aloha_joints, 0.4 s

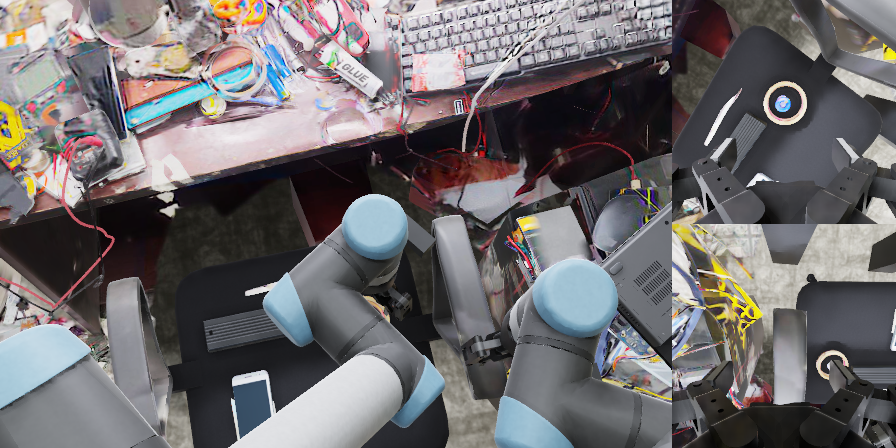R joints -206 -114 142 -119 -90 149, 305 -274 137, 0 0 -100, -7 100 0, 85. L joints -234 -60 109 -138 -90 -3, 444 -109 12, 0 0 -100, -78 -63 0, 85. Camera 155 -22 1157, 33 -5 -94, -14 -99 0
[-4.078, -1.051, 1.895, -2.415, -1.570, -0.047, 1.00, -3.601, -1.986, 2.484, -2.069, -1.566, 2.608, 1.00]

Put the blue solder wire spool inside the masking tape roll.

done
